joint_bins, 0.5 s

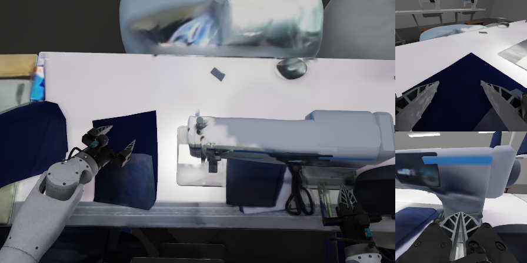R joints 41 77 -59 -97 28 -18 34, 260 -399 109, 97 8 -23, 9 -100 0, 0. L joints 101 -49 -70 -87 -27 7 -15, 417 214 10, 71 -42 -57, -51 -86 -1, 82. Camera 95 -22 1112, 30 1 -95, 2 -100 0

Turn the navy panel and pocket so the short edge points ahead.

128 128 128 128 128 128 128 0 151 107 115 106 123 141 181 255
